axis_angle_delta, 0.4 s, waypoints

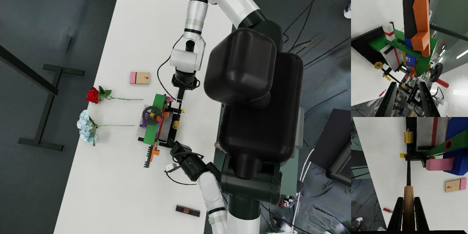R 241 -160 195, 0 8 -100, 100 -1 0, 20. L 225 119 222, 70 -58 -41, 52 3 85, 45. Camera 198 234 1250, 5 -22 -97, -98 -22 0

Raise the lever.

right position: 0.0 0.1 0.0; gripper: 3.2
left position: 0.0 0.0 0.0; gripper: 4.5
